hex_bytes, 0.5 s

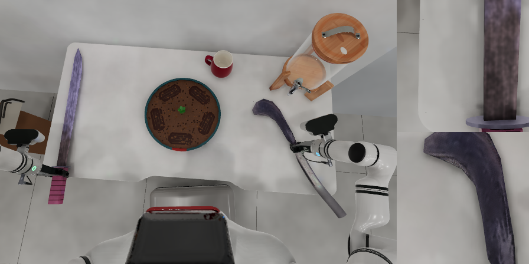R 386 825 112, -6 98 19, 96 0 29, 24. L -515 824 1, 1 98 -17, 100 -1 0, 41. Camera 859, 1 98 20, 100 -1 0

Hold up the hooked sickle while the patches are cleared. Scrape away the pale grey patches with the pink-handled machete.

7F380A86B800800800FFF83379287C819838844FFF
